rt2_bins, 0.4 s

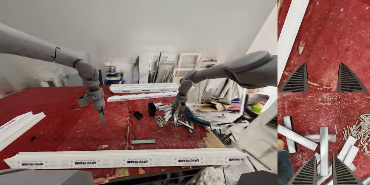R 427 -314 38, 0 0 -100, 25 97 0, 43. L 297 290 152, 0 0 -100, 91 41 0, 91. Base. Camera -104 26 595, 87 1 -49, 1 -100 0

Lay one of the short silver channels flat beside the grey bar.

0 127 128 119 128 129 128 167 128 128 128 128 128 128 59 128 128 128
